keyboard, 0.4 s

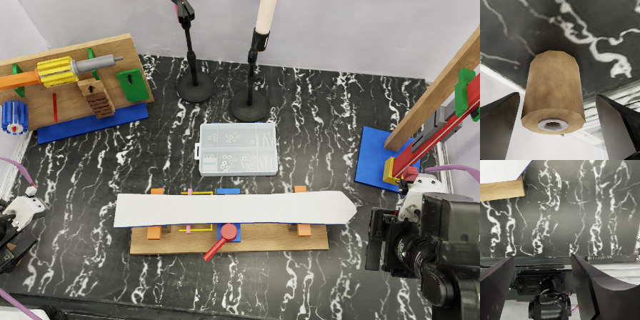R 269 647 121, 4 87 49, 100 0 -9, 60. L -525 844 148, 1 100 -1, 73 -2 -68, 80. Camera 893, 1 91 41, 100 -1 0

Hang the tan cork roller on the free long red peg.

L> x4
